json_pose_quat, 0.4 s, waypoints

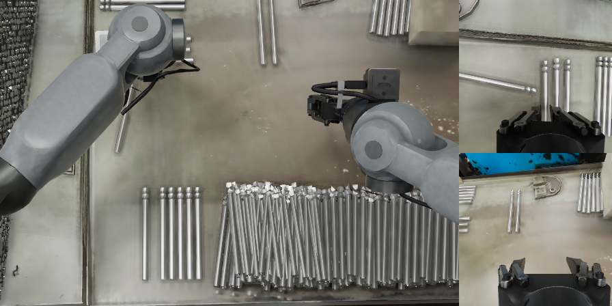R 559 -226 115, 53 9 -84, 3 -100 -9, 70. L 674 79 17, 31 9 -95, 95 3 31, 16. Camera 112 -49 1229, 31 -1 -95, -2 -100 0
{"right": {"position": [0.559, -0.226, 0.115], "rotation": [0.047, -0.960, -0.003, -0.276], "gripper": 0.070}, "left": {"position": [0.674, 0.079, 0.017], "rotation": [0.081, 0.681, 0.713, 0.143], "gripper": 0.016}}

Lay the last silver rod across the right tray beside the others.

{"right": {"position": [0.559, -0.225, 0.115], "rotation": [0.048, -0.960, -0.003, -0.276]}, "left": {"position": [0.645, 0.079, 0.068], "rotation": [0.092, 0.756, 0.635, 0.131], "gripper": 0.020}}
